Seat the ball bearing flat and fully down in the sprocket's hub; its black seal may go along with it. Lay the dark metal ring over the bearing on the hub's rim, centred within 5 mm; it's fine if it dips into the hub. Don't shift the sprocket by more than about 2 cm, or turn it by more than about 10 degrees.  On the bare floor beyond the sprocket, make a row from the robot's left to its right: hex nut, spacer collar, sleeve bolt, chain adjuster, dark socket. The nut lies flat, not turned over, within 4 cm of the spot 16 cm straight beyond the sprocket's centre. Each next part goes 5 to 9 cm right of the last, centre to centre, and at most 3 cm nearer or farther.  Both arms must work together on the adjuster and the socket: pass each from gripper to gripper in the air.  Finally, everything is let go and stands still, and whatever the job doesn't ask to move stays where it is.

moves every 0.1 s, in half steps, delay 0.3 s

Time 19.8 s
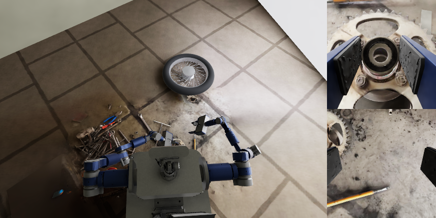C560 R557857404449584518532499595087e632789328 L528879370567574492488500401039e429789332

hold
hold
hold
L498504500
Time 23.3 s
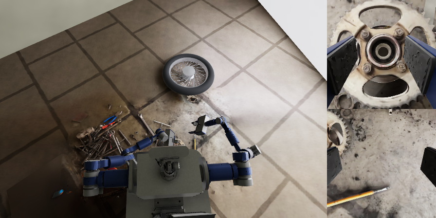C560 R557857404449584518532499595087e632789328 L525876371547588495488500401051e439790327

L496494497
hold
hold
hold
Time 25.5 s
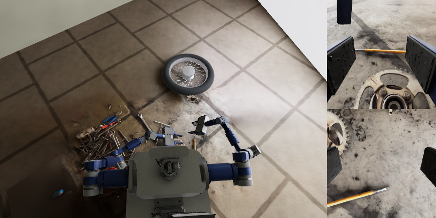C560 R557857404449584518532499595087e632789328 L538853378587548507507501400054e419795326

L448482572496466483500e457498502
L435494576494462487500e459496503
L423504577491460491500e457494502
L414516573492460497500e457492502
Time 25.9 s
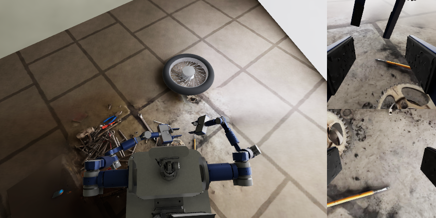C560 R557857404449584518532499595087e632789328 L531846392590534527530496405054e410795327

L404526570488458500500e459492503
L393534563490460503500e460492501
L386542556487460506500e462494497
L383550543487462510500e464490499
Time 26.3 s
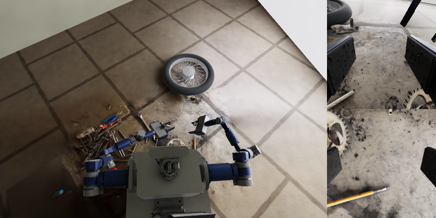C560 R557857404449584518532499595087e632789328 L514848409580532551557489419054e401794328

L381556531483462510500e464490499
L378558520482466514500e464488499
L380560508480468515500e466488500
L385558497480470515500e470488500
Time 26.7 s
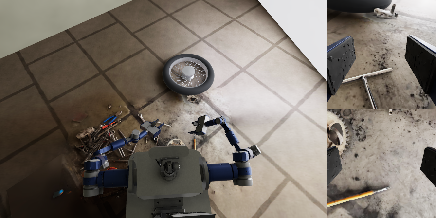C560 R557857404449584518532499595087e632789328 L489857420559542569579486440054e392792328

L391556488480474515500e472488498
L397552482482476516500e474490499
L406546476482478516500e478490499
L417540473482482514500e478490499
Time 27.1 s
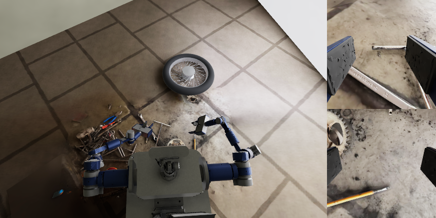C560 R557857404449584518532499595087e632789328 L464870421537558573592489463054e385790328

L427534472484484512500e482492500
L441528474487488510500e486494498
L455522478489492509500e488494498
L468514484493494505500e492496501
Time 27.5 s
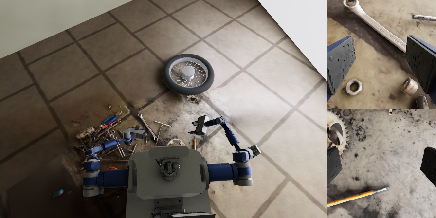C560 R557857404449584518532499595087e632789328 L444880416519571568598495478054e380787327

L481508491496496503500e496498499
L492502497e500500500
hold
hold
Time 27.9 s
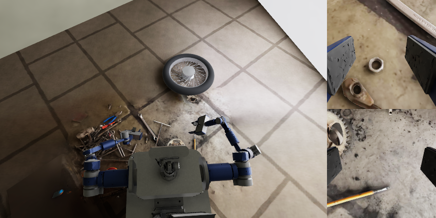C560 R557857404449584518532499595087e632789328 L436884411511576564599500484054e378786327

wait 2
R494508501498502500500e494502501
R476526499494508497500e473510508
R450548495489514494500e448518515
R426564492483518492500e422522524
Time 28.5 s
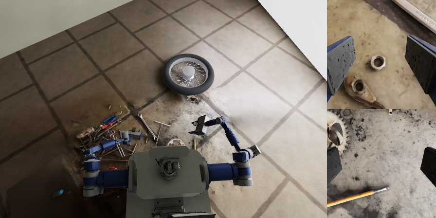C560 R558858404449584517532500595087e631789329 L435884411510577563599500484054e378786327

R403570485481520489500e403520530
R386566477483520488500e389514530
R377556472486516484500e381504529
R375542469492512483500e375494528
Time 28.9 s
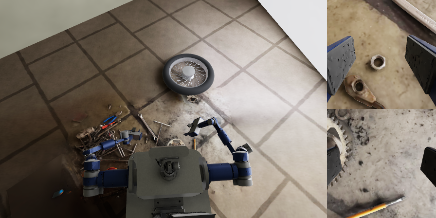C560 R546870403456589514544508589087e619792332 L435884411510577563599500484054e378786327

R381524472498510482500e382486521
R394512476502506482500e391478518
R411500484508504487500e410476512
R435492491508502489500e435480506
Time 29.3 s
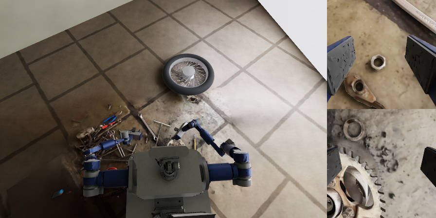C560 R521881397469595510557509582087e594793338 L435884411510577563599500484054e378786327

R458492495505500495500e457486502
R482496498e486494500
hold
hold
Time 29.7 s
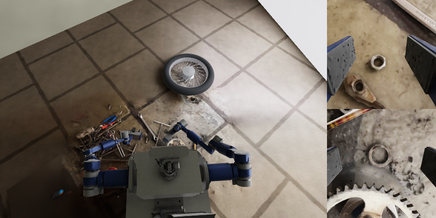C560 R504882393479597515560501580087e577789340 L435884411510577563599500484054e378786327

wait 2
R500510500500500498494
R500520500500500498494
R500512500
R500510502500500500493
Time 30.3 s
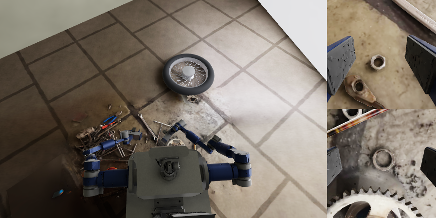C560 R503882393479597515560500580085e575788340 L435884411510577563599500484054e378786327

R500516502500498500493
R500516500
R500512500500500500494
R500512500500500500494
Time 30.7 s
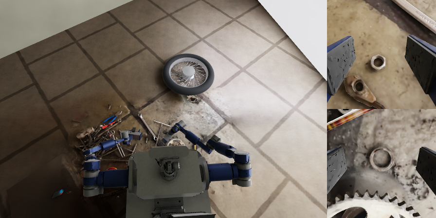C560 R503886393480597515560500580075e574787340 L435884411510577563599500484054e378786327

R498512502
R498510500
R500508500502500500493
R500510500502500500493
